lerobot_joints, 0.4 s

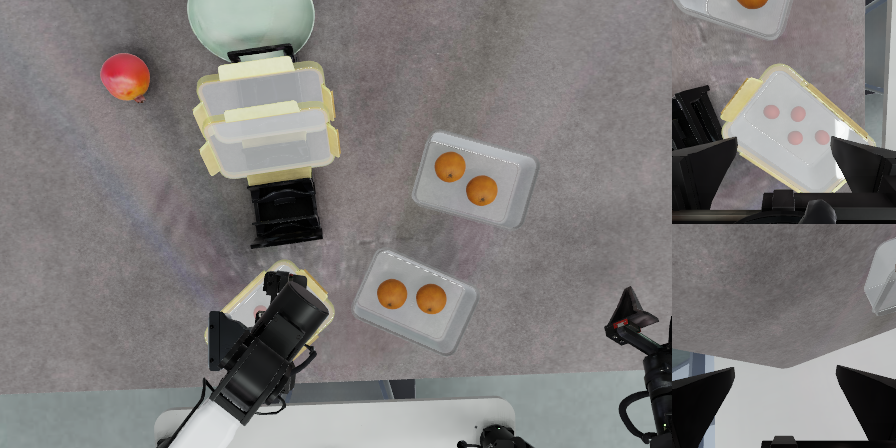R joints -38 65 50 -30 -12 5, 280 -471 177, 68 -26 -68, 52 82 21, 92. L joints -40 109 102 -83 1 -121, 272 67 141, -3 -2 -100, -99 15 3, 92. Camera 447 -16 856, -4 0 -100, -3 -100 0
{"right_j1.pos": -37.8, "right_j2.pos": 65.0, "right_j3.pos": 50.0, "right_j4.pos": -29.7, "right_j5.pos": -12.0, "right_j6.pos": 4.8, "right_grip.pos": 100, "left_j1.pos": -40.3, "left_j2.pos": 109.0, "left_j3.pos": 101.7, "left_j4.pos": -82.9, "left_j5.pos": 0.8, "left_j6.pos": -121.3, "left_grip.pos": 99}

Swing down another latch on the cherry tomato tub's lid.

{"right_j1.pos": -37.8, "right_j2.pos": 65.0, "right_j3.pos": 50.0, "right_j4.pos": -29.7, "right_j5.pos": -12.0, "right_j6.pos": 4.8, "right_grip.pos": 100, "left_j1.pos": -44.6, "left_j2.pos": 114.0, "left_j3.pos": 101.4, "left_j4.pos": -79.2, "left_j5.pos": -4.1, "left_j6.pos": -128.4, "left_grip.pos": 100}
